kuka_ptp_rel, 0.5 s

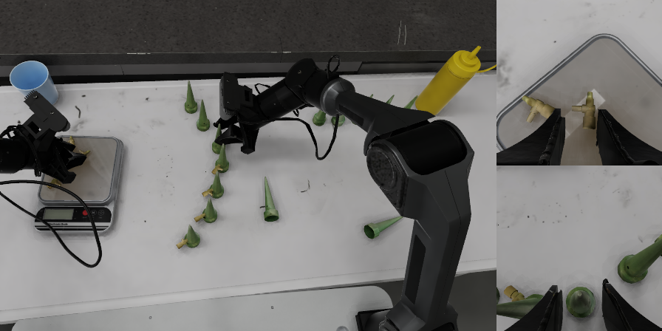R joints 16 125 -85 52 53 -102, 400 -29 65, 2 67 -75, 100 -3 0, 31. L joints 12 102 -49 -55 37 98, 364 262 53, 39 -40 -83, -72 -69 -1, 25. Camera 2 5 718, 44 -11 -89, -8 -99 9

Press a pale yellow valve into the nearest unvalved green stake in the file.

R: PTP_REL {A1 -0.36, A2 -0.71, A3 0.22, A4 -0.19, A5 0.47, A6 0.23}
R: GRIP(31.3)
L: PTP_REL {A1 0.03, A2 0.14, A3 -0.06, A4 -0.08, A5 -0.02, A6 0.13}
L: GRIP(24.2)
